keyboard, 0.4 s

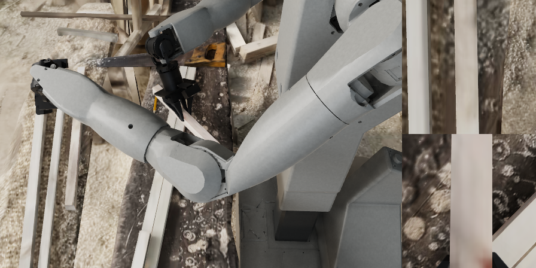R -47 958 870, 31 86 -41, -79 0 -61, 23. L -366 909 857, -4 91 42, 99 -1 11, 89. Camera 1024, 0 77 64, 100 0 0

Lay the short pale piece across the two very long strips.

R> a6 f1 w53 q16 x23
